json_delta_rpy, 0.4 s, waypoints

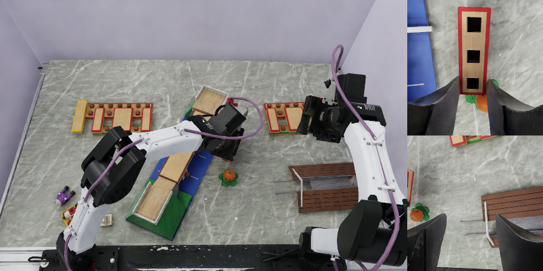R 304 -318 189, 54 7 -84, -16 -97 -19, 59. L 309 -105 59, 39 -39 -83, -45 -87 19, 31. Camera -189 9 974, 52 -4 -85, -2 -100 3

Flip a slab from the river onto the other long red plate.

{"right": {"position": {"x": 12.0, "y": 59.2, "z": 19.8}, "rotation": {"roll": 22.1, "pitch": -10.4, "yaw": -3.1}, "grip": 0.69}, "left": {"position": {"x": 10.0, "y": -1.3, "z": 54.5}, "rotation": {"roll": -23.9, "pitch": 3.6, "yaw": 9.0}, "grip": 0.00}}
